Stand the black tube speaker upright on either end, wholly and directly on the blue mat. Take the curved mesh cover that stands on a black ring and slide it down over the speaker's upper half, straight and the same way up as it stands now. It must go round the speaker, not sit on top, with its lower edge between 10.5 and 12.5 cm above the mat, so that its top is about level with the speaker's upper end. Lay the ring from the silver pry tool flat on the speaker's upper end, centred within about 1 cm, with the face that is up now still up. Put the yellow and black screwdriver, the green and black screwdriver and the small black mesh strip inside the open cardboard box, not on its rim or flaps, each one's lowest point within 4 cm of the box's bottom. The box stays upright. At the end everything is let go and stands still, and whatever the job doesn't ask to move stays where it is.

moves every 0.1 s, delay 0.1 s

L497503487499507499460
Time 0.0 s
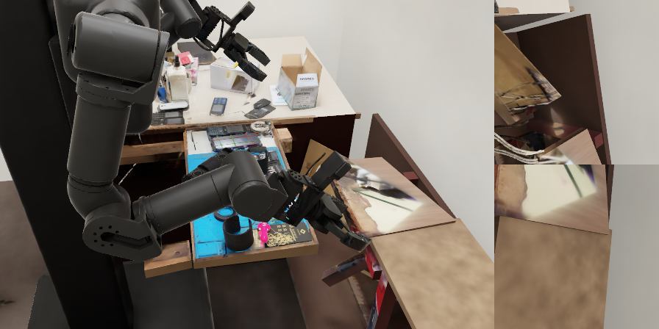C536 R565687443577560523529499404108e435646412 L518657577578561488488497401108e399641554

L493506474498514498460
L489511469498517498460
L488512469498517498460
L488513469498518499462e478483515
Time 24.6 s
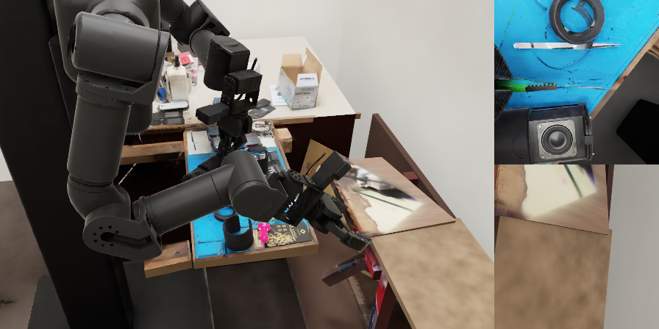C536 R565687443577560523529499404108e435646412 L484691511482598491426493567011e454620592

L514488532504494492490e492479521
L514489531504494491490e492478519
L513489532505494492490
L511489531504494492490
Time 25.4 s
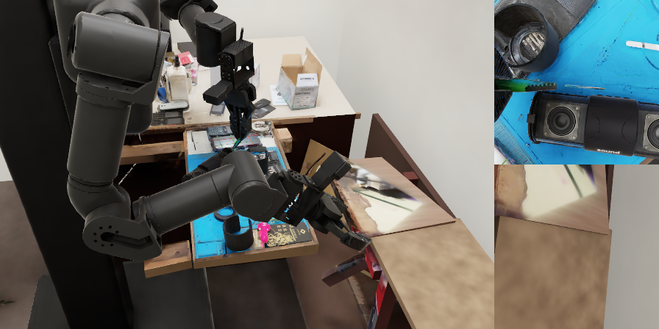C536 R565687443577560523529499404108e435646412 L495683537506600502415504553011e445606604

L513490532504494492490
L513490532504494493490
L512490532502493496490
L513490532501493498490
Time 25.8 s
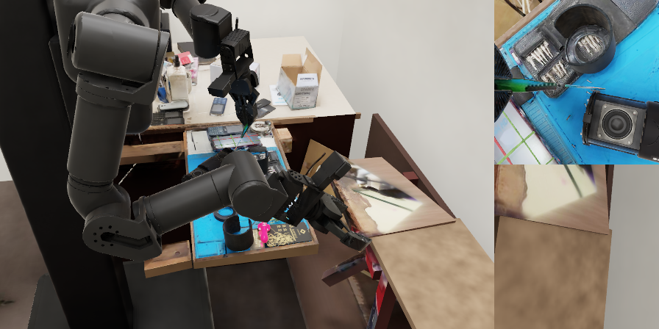C536 R565687443577560523529499404108e435646412 L499680549514599507411509545011e439599609

L515490534501493499490
L516491534500494500490
L516490535500493501490
L517489536500493500490
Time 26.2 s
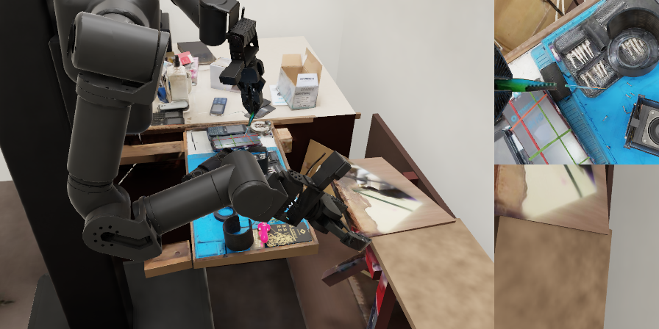C536 R565687443577560523529499404108e435646412 L504676562512599508407508537011e435592611

L517490535500493500490
L516491536500493500490
L516491534500493500490
L515491535500493501490
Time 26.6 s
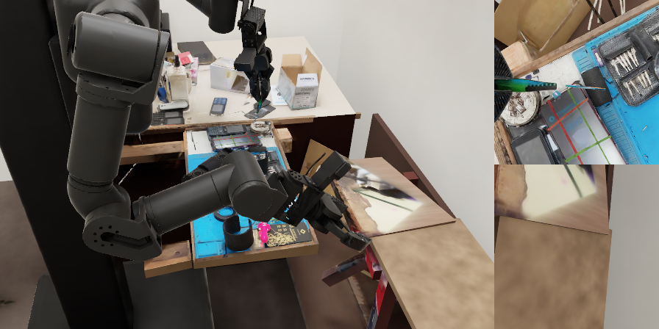C536 R565687443577560523529499404108e435646412 L510673575510599508404507528011e433587613

L515491535500493501490
L515491536500493500490
L515492535500493500490
L515492535500493501490
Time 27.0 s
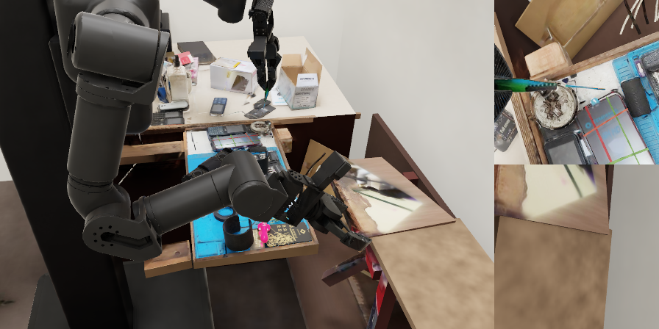C536 R565687443577560523529499404108e435646412 L515671588508599508402506519011e433585613

L515492534499493501490
L516492533499493500490
L515493534500493501490
L515493533499493501490
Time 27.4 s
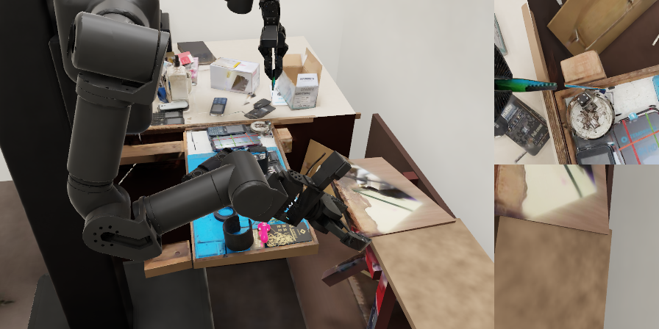C536 R565687443577560523529499404108e435646412 L520668602505600508401504509011e435584613

L515493533500493499490
L515493534501493498490
L515494533502494498490
L515494533502493498490
